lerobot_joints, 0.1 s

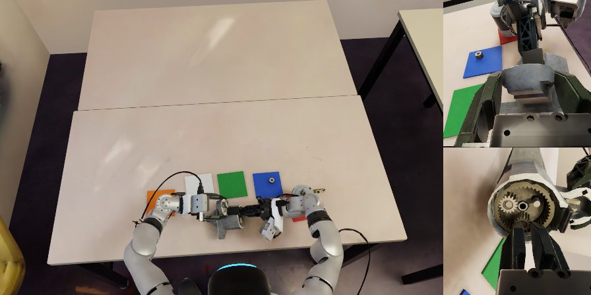R joints -58 -42 50 48 -54 -74 -11, 306 -40 65, 9 90 -42, 15 41 90, 8. L joints -74 45 -106 38 -87 -42 -62, 311 23 103, 2 -96 -28, -98 3 -20, 50. Camera -18 41 1085, 48 -2 -88, -5 -100 0
{"right_j1.pos": -58.4, "right_j2.pos": -41.6, "right_j3.pos": 50.1, "right_j4.pos": 48.1, "right_j5.pos": -53.7, "right_j6.pos": -73.6, "right_j7.pos": -11.0, "right_grip.pos": 10, "left_j1.pos": -73.6, "left_j2.pos": 45.2, "left_j3.pos": -105.7, "left_j4.pos": 38.0, "left_j5.pos": -87.2, "left_j6.pos": -42.0, "left_j7.pos": -61.9, "left_grip.pos": 61}

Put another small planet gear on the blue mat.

{"right_j1.pos": -58.1, "right_j2.pos": -43.1, "right_j3.pos": 49.8, "right_j4.pos": 47.2, "right_j5.pos": -53.5, "right_j6.pos": -74.5, "right_j7.pos": -10.5, "right_grip.pos": 27, "left_j1.pos": -73.7, "left_j2.pos": 45.2, "left_j3.pos": -105.8, "left_j4.pos": 37.9, "left_j5.pos": -87.1, "left_j6.pos": -42.0, "left_j7.pos": -62.0, "left_grip.pos": 37}
